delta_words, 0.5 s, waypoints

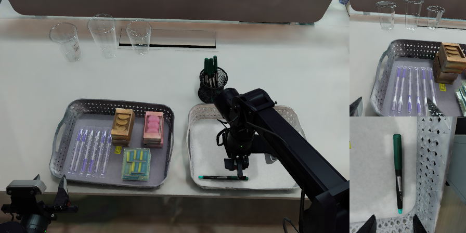R 160 761 288, 0 99 -13, -3 -13 -99, 33. L -292 710 222, 3 25 97, 100 -6 -2, 61. Camera 870, 1 87 49, 100 -1 0

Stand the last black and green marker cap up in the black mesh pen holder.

R right 33 down 81 near 12 ccw 1 close 5 L right 0 tipaway 0 open 1
